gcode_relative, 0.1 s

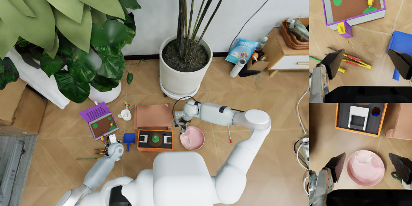R 384 -118 259, -18 18 -97, 98 10 -17, 80. L 341 400 168, 39 30 -87, 26 -94 -21, 79. Camera 44 59 1506, 41 0 -91, -5 -100 -2

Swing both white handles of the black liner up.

T1 G91 G1 X-0.6 Y7.9 Z-3.1 A0.5 B-1.7 C-1.8 S79.6
T2 G91 G1 X1.7 Y-3.4 Z1.2 A0.1 B0.7 C-1.8 S80.3
